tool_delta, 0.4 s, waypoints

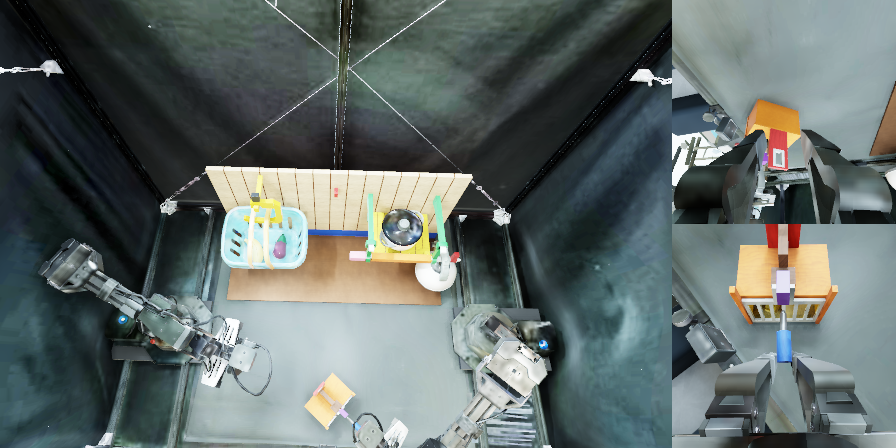R 97 1142 -46, -48 77 42, 67 1 75, 13. L -200 1025 118, 48 87 -12, 27 -1 96, 27. Camera 1228, 2 90 44, 100 -2 0

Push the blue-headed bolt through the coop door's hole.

R508499506500500499487 L500500500500500500501
